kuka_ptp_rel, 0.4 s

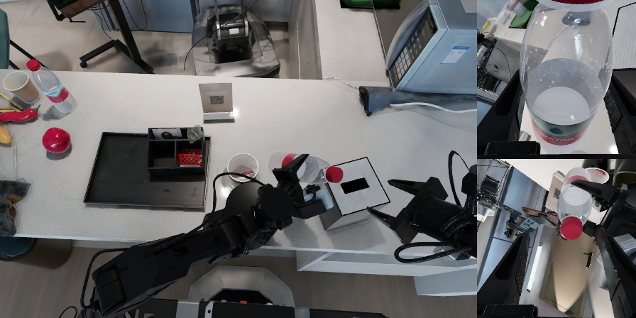R joints 13 85 -111 73 15 145, 253 -230 349, 56 40 -72, -74 63 -23, 57. L joints -60 119 -81 -30 22 40, 342 -123 256, 79 -59 -18, -54 -52 -66, 60. Camera 67 18 855, 44 2 -90, 6 -100 0

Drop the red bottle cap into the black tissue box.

R: PTP_REL {A1 1.06, A2 2.93, A3 -3.90, A4 2.73, A5 1.47, A6 4.74}
R: GRIP(56.3)
L: PTP_REL {A1 -1.09, A2 1.21, A3 -1.38, A4 0.51, A5 0.43, A6 0.29}
L: GRIP(19.0)
